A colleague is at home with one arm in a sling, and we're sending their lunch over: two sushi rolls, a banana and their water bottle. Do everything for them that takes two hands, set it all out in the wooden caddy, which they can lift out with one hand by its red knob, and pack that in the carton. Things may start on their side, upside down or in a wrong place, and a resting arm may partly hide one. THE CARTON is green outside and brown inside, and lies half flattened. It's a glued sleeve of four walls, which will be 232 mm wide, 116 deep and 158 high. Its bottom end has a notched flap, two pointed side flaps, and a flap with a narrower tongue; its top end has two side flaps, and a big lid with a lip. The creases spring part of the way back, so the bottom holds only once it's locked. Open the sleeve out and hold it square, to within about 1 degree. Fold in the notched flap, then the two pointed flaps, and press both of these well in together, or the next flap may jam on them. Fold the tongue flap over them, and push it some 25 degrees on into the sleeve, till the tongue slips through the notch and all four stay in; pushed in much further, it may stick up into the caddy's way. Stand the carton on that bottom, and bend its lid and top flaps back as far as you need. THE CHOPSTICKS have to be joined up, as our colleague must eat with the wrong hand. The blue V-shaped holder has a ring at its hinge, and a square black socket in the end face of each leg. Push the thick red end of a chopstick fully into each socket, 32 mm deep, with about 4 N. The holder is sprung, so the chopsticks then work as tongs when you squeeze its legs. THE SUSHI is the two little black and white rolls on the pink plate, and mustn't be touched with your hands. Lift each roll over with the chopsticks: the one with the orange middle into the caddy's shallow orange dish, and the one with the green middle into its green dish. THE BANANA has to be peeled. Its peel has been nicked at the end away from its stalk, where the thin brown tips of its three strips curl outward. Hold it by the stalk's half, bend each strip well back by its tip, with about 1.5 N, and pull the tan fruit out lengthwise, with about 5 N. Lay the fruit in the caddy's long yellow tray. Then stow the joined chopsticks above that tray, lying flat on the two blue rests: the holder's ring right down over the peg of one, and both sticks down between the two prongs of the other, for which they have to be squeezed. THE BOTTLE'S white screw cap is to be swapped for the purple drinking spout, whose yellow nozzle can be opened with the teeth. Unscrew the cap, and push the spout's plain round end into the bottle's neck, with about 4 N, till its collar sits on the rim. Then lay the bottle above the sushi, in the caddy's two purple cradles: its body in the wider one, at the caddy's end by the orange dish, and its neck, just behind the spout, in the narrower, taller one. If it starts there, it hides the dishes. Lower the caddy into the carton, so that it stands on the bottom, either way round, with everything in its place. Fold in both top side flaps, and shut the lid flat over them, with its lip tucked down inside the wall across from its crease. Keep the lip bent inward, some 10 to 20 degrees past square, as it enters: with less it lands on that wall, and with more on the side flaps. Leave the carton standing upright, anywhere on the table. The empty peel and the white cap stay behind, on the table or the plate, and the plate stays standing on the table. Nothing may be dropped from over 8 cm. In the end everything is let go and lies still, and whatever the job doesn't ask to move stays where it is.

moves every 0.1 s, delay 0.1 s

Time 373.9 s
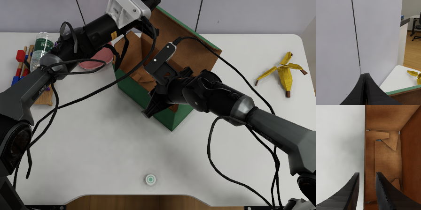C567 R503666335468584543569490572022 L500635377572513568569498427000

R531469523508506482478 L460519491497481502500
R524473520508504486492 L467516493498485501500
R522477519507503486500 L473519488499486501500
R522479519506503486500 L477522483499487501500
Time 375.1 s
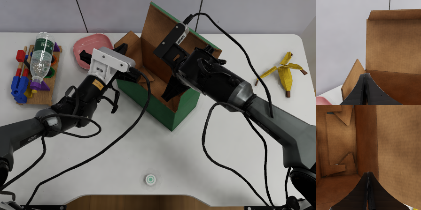C567 R519662341502587549567462564000 L481661361543522588590499456000

R510498494505498502500 L481510519
R512488493505499503500 L479504520
R508489496504499502500 L486500516
R507488497505499503500 L492497512
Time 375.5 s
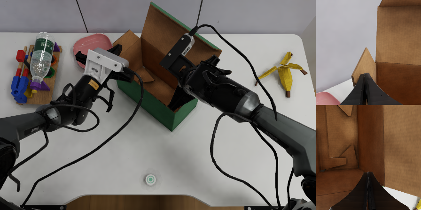C567 R523663337502587549566462564000 L476664365543523588590499456000

R507488498505499503500 L495497508
R507488498505499503500 L496497507
R504488502505499502500 L496497507
R503489503505499502500 L496497507
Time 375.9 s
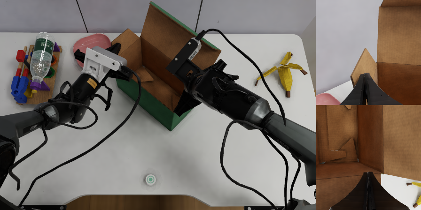C567 R526663334502587549567462564000 L476664365543522587590499456000

R503490502504499502500 L496497507
R504491501504499502500 L496497507
R504491501504498502500 L496498506
R504492501504498502500 L497498504
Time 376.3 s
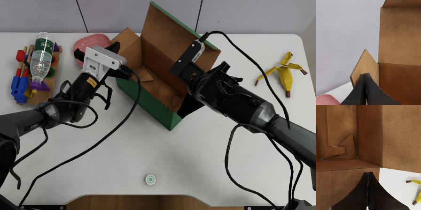C567 R528662333502587550567462564000 L475664367543521588590499457000

R503492502504498502500 L499498502
R500491504504499503500
R498491505505499503500
R497491506505498503500
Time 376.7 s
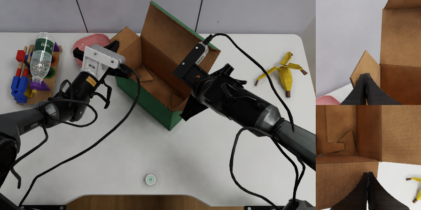C567 R530663332502587550567462564000 L475664367542521588590500457000

R497491506504498502500
R497491506504498502500
R497491507504499502500
R497491507504499502500
R497491506504499502500
R497491506504498502500
R497491507504498502500
R497491507504498502500
R497491507504499502500
R497491507504499502500
R497491506504499502500
R497491506504498502500
R497491507504498502500
R497491507504498502500
R497491507504499502500
R497490507504499502500
R497490507504499502500
R497491506504499502500
R497491506504498502500
R497491507504498502500
R497491507504498502500
R497491506504499502500
R490477514504499502500 L503485497
R482464521504499503500 L506469493
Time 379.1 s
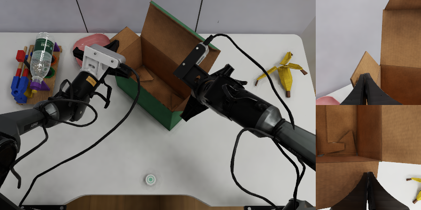C567 R530662332502587550567462563000 L475663367542520588590500457000

R496455509505500505500 L489459502497494500540
R515455491505500507500 L473455511494488499540
R528463480504501508500 L461468513491487500530
R532469478504502508500 L456482510489488502510
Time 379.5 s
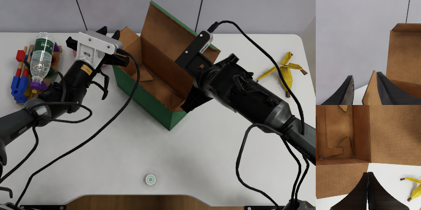C567 R531652332499586551569463562000 L471651370536522591593498464036

R531475479504502508500 L457491506488490503500
R521482486504501506500 L470495502490494502500
R510486495504499504500 L470500499490495504500
R501490501504499502500 L465504497489495505500
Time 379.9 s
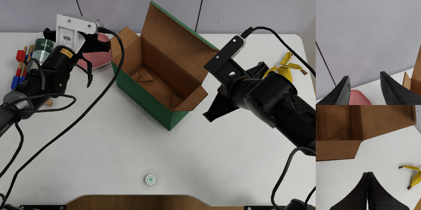C567 R541646324496585552574467559000 L458648373524533591597498475042

R498491504504499502500 L462506496488495507500
R498491504503499502500 L460508494487495507500
R498491504504498502500 L460510492486495507500
R498491504504499502500 L462511491486495506500
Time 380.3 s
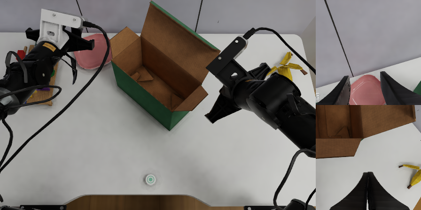C567 R542646324496586552573468560000 L444652373516548586598502481042

R498490505504499502500 L461512489486495507500
R498490505504499502500 L461513487486494507500
R498490505504499502500 L461513487486495506500
R498490505504499502500 L460513486486494505500
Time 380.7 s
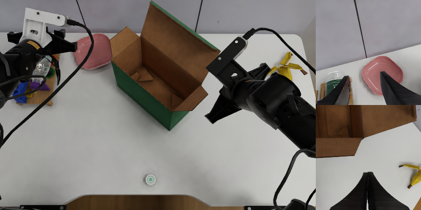C567 R542646324496586552573468560000 L432657371508560579599506486042

R498490505504499502500 L460514485485495504500
R497490505504499502500 L462516484485495503500
R497492505504499502500 L463518484483495501500
R498494504503499502500 L467519484484495499500
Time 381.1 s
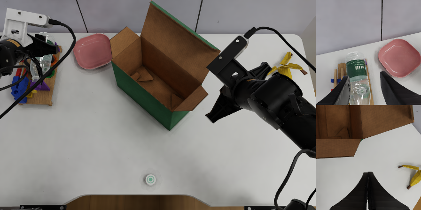C567 R542645324495585553573467560000 L417661368499573569599509492042

R498496503 L471517485485496498500
R499496502 L479513488488497498500
R498497502 L484511490489498497500
R498497502 L487509491491498496500
